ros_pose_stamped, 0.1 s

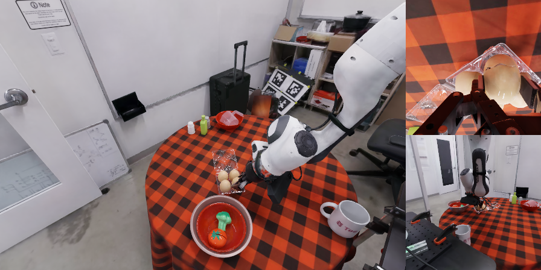R 617 58 62, 49 7 -87, -14 99 1, 43. Camera 366 445 674, 59 -51 -63, -69 -73 -5
pose: {position: {x: 0.6174, y: 0.0580, z: 0.0622}, orientation: {x: -0.065, y: 0.964, z: 0.021, w: 0.257}}
gripper: {position: 0.0432}

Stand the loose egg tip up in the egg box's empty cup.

pose: {position: {x: 0.6175, y: 0.0579, z: 0.0569}, orientation: {x: -0.067, y: 0.964, z: 0.022, w: 0.258}}
gripper: {position: 0.0034}
